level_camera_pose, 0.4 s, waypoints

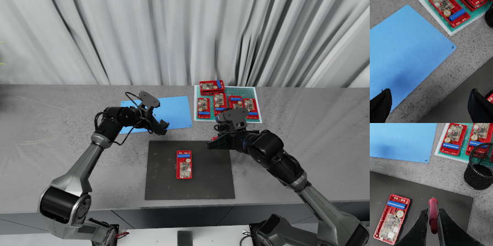R 137 604 357, -27 74 61, 94 7 33, 8. L -91 676 467, 45 73 52, 78 -3 -62, 80. Camera 821, 2 83 56, 100 -2 0
R534651339473574561594507533008 L477669367545573552578497438080

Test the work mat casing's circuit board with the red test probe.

R550642359478566572597505525000 L477669367545572552578497438079
